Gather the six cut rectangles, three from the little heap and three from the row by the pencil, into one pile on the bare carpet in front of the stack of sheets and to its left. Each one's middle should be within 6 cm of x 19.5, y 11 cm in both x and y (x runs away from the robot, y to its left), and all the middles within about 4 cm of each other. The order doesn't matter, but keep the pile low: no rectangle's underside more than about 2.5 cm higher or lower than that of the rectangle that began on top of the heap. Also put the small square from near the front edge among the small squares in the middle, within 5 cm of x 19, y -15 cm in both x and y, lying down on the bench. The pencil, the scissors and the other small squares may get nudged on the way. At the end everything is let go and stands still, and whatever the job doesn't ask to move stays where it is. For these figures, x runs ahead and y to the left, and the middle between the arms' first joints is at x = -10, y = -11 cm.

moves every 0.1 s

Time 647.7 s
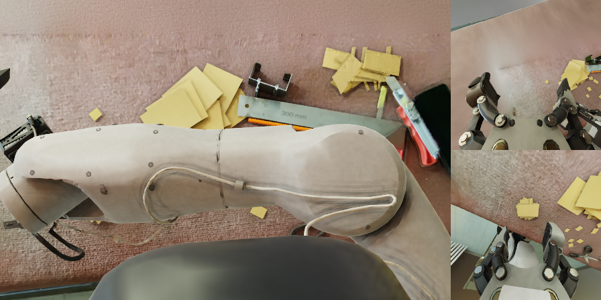C578 R447707273490599506578504562071e531628268 L414666318518555581597502476121e397682205

hold
hold
hold
hold
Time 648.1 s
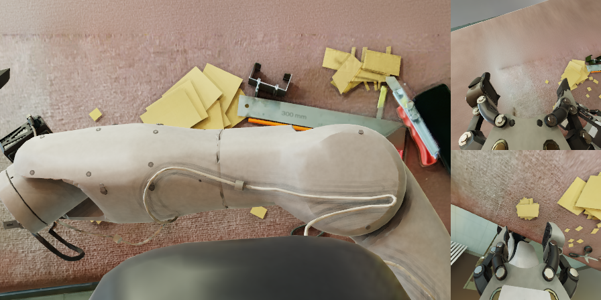C578 R447707273490599506578504562071e531628268 L414666318518555581597502476121e397682205

hold
hold
hold
hold
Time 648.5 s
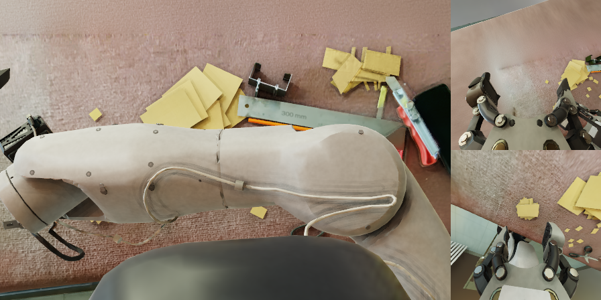C578 R447707273490599506578504562071e531628268 L414666318518555581597502476121e397682205

done
